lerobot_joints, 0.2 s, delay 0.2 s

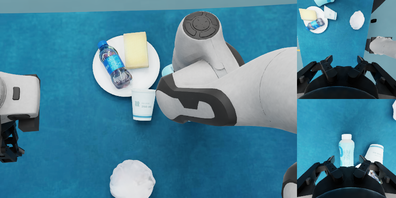R joints -4 11 18 -141 -8 152 140, 463 -126 83, 0 0 -100, -27 96 0, 85. L joints -1 -40 0 -154 0 112 46, 326 247 303, -3 0 -100, -100 2 3, 85. Camera 130 8 995, 32 -3 -95, -10 -99 0
{"right_j1.pos": -4.3, "right_j2.pos": 11.3, "right_j3.pos": 18.4, "right_j4.pos": -141.4, "right_j5.pos": -8.2, "right_j6.pos": 151.8, "right_j7.pos": 140.4, "right_grip.pos": 100, "left_j1.pos": -0.6, "left_j2.pos": -39.8, "left_j3.pos": -0.1, "left_j4.pos": -153.6, "left_j5.pos": 0.2, "left_j6.pos": 111.9, "left_j7.pos": 45.6, "left_grip.pos": 100}

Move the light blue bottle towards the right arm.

{"right_j1.pos": -2.0, "right_j2.pos": 18.8, "right_j3.pos": 15.0, "right_j4.pos": -140.5, "right_j5.pos": -13.5, "right_j6.pos": 158.2, "right_j7.pos": 144.0, "right_grip.pos": 100, "left_j1.pos": -0.6, "left_j2.pos": -39.8, "left_j3.pos": -0.1, "left_j4.pos": -153.6, "left_j5.pos": 0.2, "left_j6.pos": 111.9, "left_j7.pos": 45.6, "left_grip.pos": 100}
